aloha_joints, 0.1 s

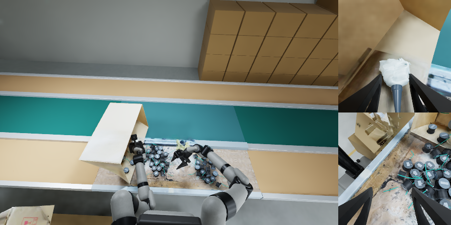R joints -43 40 -54 -83 17 -17 -80, 399 -35 146, -43 65 -63, 83 55 0, 61. L joints 7 -16 14 -104 -16 37 -1, 593 272 78, 83 26 -50, 31 -95 1, 43. Camera -71 9 1165, 68 1 -74, 4 -100 2
[0.117, -0.276, 0.245, -1.807, -0.284, 0.650, -0.021, 0.47, -0.753, 0.690, -0.950, -1.450, 0.300, -0.288, -1.404, 0.68]

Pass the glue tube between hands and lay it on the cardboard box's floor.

[0.113, -0.275, 0.253, -1.803, -0.285, 0.650, -0.022, 0.41, -0.753, 0.693, -0.955, -1.450, 0.301, -0.291, -1.399, 0.67]
